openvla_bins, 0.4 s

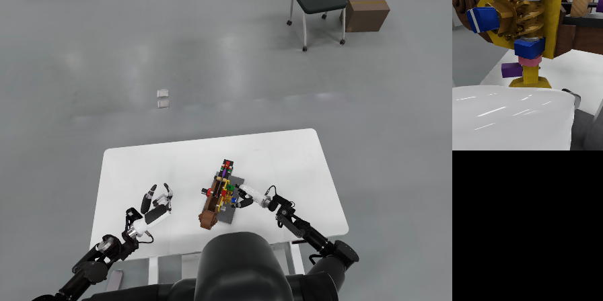R 20 212 1143, -94 34 6, -26 -83 48, 76, tips -63 118 188, -70 206 192, -55 135 143, -77 133 138, -98 136 136. L -226 120 875, 0 -100 -9, 89 -4 46, 24, tips 25 135 191, 31 178 202, 30 137 150, 52 135 148, 72 138 148. Camera 1229, -2 -50 -87

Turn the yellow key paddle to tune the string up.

128 129 128 128 128 128 227 128 128 128 128 128 128 128 128 128 128 128 128 128 128 128 128 128 128 128 128 128 76 128 128 128 128 128 128 128 128 128 128 128 128 128 128 128
